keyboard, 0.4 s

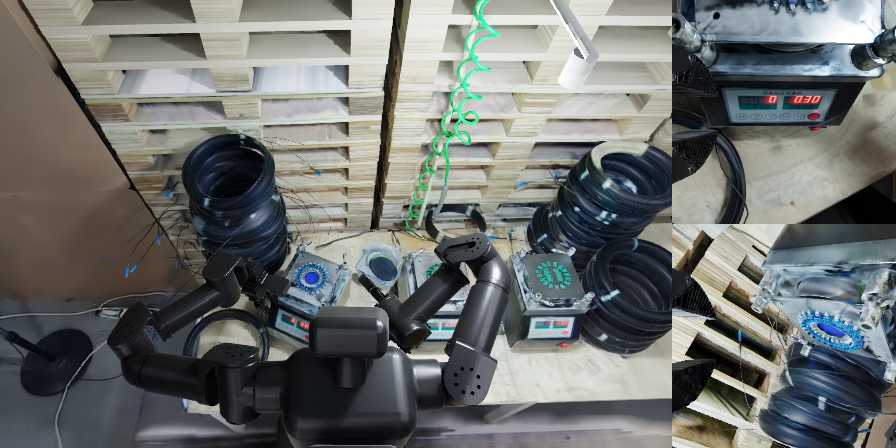R 94 1131 565, -48 31 82, -50 -87 3, 35. L -219 1252 535, 19 98 -9, -42 -1 -91, 29. Camera 1518, 0 82 57, 100 0 0

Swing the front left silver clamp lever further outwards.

L> a2 w1
